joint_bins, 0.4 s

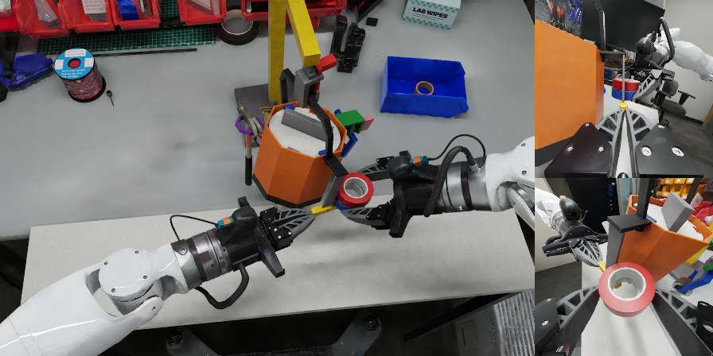R joints 5 -8 7 -113 70 38 52, 395 -111 192, 23 78 -58, 93 -34 -10, 58. L joints -13 -15 32 -130 -89 -10 -16, 367 -44 183, 35 -93 -9, -91 -36 18, 0. Camera 94 51 899, 44 -4 -90, -8 -100 0

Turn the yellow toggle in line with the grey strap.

128 128 128 128 128 128 128 58 128 127 128 128 128 128 129 0
